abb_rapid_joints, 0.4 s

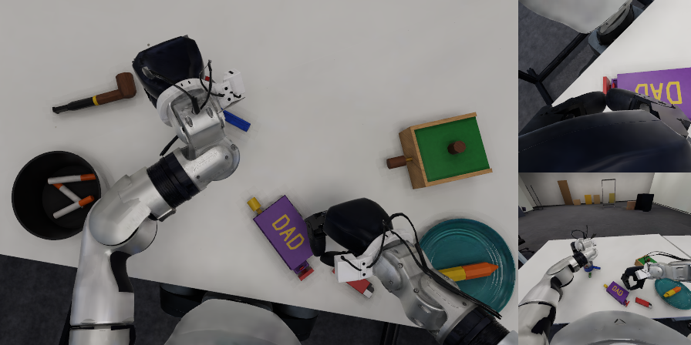R joints -92 -72 123 -30 35 9 5, 198 -90 96, -61 24 -75, 62 74 -27, 0, tips -18 77 115, -17 93 116, -53 46 56. L joints -61 23 -62 31 51 81 -57, 398 159 136, -1 -4 -100, 90 44 -2, 43, tips 10 59 125, 15 118 123, 51 52 62. Camera 234 20 751, 10 2 -99, 22 -98 0
T_ROB_R: MoveAbsJ [-92.3,-72.5,122.9,-30.4,35.1,9.1,5.2], vmax, fine, tool0;
T_ROB_R: g_MoveTo 0.0;
T_ROB_R: Set_thumb [-17.7,77.5,115.0];
T_ROB_R: Set_index [-16.7,93.4,115.6];
T_ROB_R: Set_middle [-52.7,46.4,55.7];
T_ROB_L: MoveAbsJ [-61.0,23.1,-62.2,31.1,51.0,80.9,-57.0], vmax, fine, tool0;
T_ROB_L: g_MoveTo 42.9;
T_ROB_L: Set_thumb [9.7,58.8,124.6];
T_ROB_L: Set_index [15.4,117.7,123.4];
T_ROB_L: Set_middle [50.7,51.9,61.7];

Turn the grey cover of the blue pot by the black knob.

T_ROB_L: MoveAbsJ [-60.2,17.8,-59.2,40.8,50.0,78.3,-49.9], vmax, fine, tool0;
T_ROB_L: g_MoveTo 39.5;
T_ROB_L: Set_thumb [9.9,58.1,124.6];
T_ROB_L: Set_index [15.6,118.4,123.5];
